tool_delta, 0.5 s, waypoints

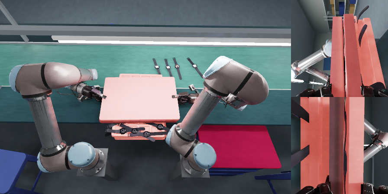R 196 948 575, -100 1 0, -1 -100 0, 48. L -265 949 568, 90 0 -43, 0 100 0, 46. Camera 1056, 1 85 53, 100 -1 0

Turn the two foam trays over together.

R501499500500500500526 L500502500500500499528
